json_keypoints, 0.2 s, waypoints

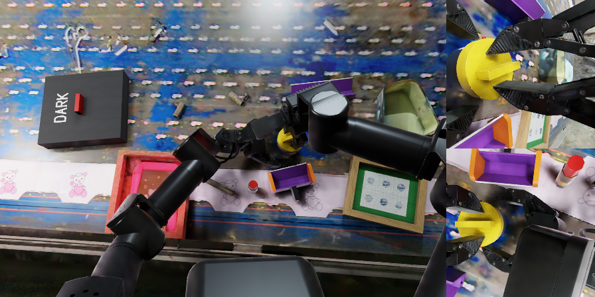R 472 -122 77, 0 0 -100, 92 39 0, 38. L 468 -127 12, 11 -88 -46, -99 -13 0, 100. Camera 153 -3 1015, 28 9 -95, 4 -100 -8
{"right": {"points": [471.7, -121.8, 196.8, 445.3, -133.4, 76.7, 499.1, -110.9, 76.9]}, "left": {"points": [455.0, -21.5, 67.5, 408.8, -134.5, 12.0, 527.8, -119.2, 11.4]}}

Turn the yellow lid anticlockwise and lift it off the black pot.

{"right": {"points": [471.6, -122.1, 196.6, 444.7, -134.2, 76.6, 499.7, -111.2, 76.7]}, "left": {"points": [457.0, -20.9, 68.2, 411.4, -133.9, 12.2, 530.1, -118.4, 12.2]}}
